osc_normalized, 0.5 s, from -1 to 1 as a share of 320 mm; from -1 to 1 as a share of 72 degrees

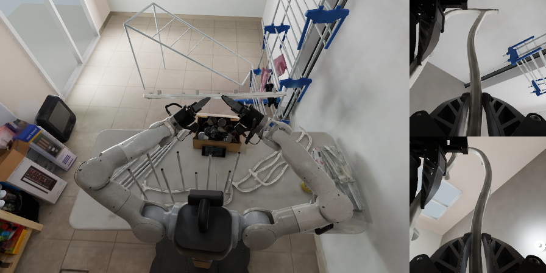R 408 -58 765, 42 85 33, -64 1 77, 14. L 463 15 698, 50 -77 40, 64 1 -77, 14. Camera -193 -2 1379, 56 2 -83, 6 -100 1

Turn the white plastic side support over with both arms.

[-0.023, -0.004, 0.010, 0.017, -0.167, 0.015, 1.00, 0.010, 0.001, 0.054, 0.010, -0.166, 0.012, 1.00]
